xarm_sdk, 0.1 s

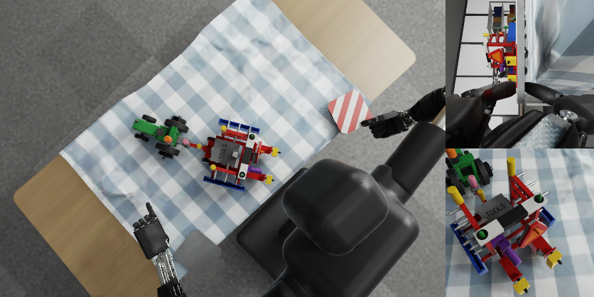R 104 -361 33, 61 79 0, 1 0 -100, 5, tips 18 36 142, 1 68 136, -2 40 81, -17 39 79, -33 39 78. L 383 325 143, 64 -29 -71, 56 -45 69, 41, tips 6 21 147, 21 85 138, 14 40 79, 28 40 75, 44 41 72. Camera 292 112 1104, 7 -7 -99, -70 -72 0
right.set_servo_cartesian([103.5, -361.0, 33.0, -89.8, -0.3, -37.5])
right.set_gripper_position(41)
right.move_thumb(18.4, 36.3, 141.8)
right.move_index(0.8, 67.9, 135.6)
right.move_middle(-2.1, 39.9, 81.4)
right.move_ring(-16.7, 38.9, 79.2)
right.move_little(-33.1, 39.3, 78.4)
left.set_servo_cartesian([382.7, 325.3, 143.1, 135.6, -7.0, 58.3])
left.set_gripper_position(367)
left.move_thumb(6.3, 20.7, 146.8)
left.move_index(21.4, 84.7, 137.5)
left.move_middle(13.7, 40.4, 79.0)
left.move_ring(28.0, 39.8, 75.2)
left.move_little(44.2, 40.5, 72.0)

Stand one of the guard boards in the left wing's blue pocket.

right.set_servo_cartesian([107.6, -351.0, 42.1, -89.3, -0.3, -37.5])
right.set_gripper_position(0)
right.move_thumb(18.3, 36.0, 142.0)
right.move_index(0.8, 68.0, 135.7)
right.move_middle(-2.1, 39.9, 81.3)
left.set_servo_cartesian([382.7, 325.1, 142.8, 135.6, -7.0, 58.3])
left.set_gripper_position(415)
left.move_thumb(6.2, 21.5, 146.7)
left.move_index(21.3, 84.0, 137.5)
